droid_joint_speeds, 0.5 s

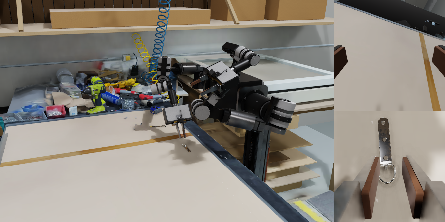R joints 8 112 4 -48 109 63 -18, 430 208 57, -2 58 -82, 100 -5 -7, 19. L joints -16 109 -89 -113 29 148 -5, 462 442 388, 93 1 -36, 12 -95 30, 74. Camera 1035 1612 757, -32 -88 -34, -94 35 0

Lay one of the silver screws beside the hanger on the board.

[0.25, -0.37, -0.17, -0.29, 0.08, 0.33, 0.61, 0.74, 0.00, 0.00, 0.00, 0.00, 0.00, 0.00, 0.00, 0.00]
